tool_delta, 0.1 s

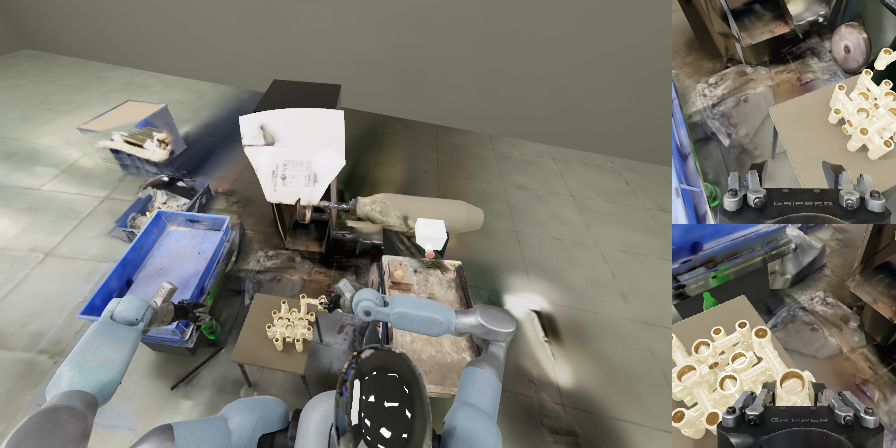R -16 1017 506, -48 77 41, 66 1 75, 34. L -401 921 416, 29 85 44, 84 -1 -54, 60. Camera 1656, 3 74 67, 100 -3 0

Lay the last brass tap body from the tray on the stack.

R538459523505501494466 L500500500500500500501
